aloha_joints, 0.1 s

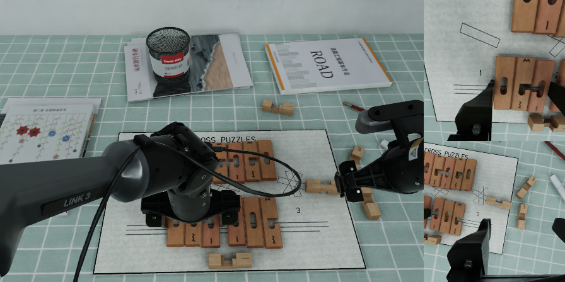R joints 16 82 -48 0 34 4, 318 -213 106, 41 8 -91, 19 -98 0, 99. L joints -42 110 -71 10 49 -49, 297 61 20, 14 -1 -99, 1 -100 1, 86. Camera 30 35 560, 62 -1 -78, -1 -100 0
[-0.725, 1.917, -1.231, 0.177, 0.855, -0.851, 0.86, 0.285, 1.423, -0.842, -0.001, 0.596, 0.072, 0.99]

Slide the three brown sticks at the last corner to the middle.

[-0.730, 1.920, -1.233, 0.177, 0.860, -0.863, 0.82, 0.285, 1.423, -0.842, -0.001, 0.596, 0.072, 1.00]
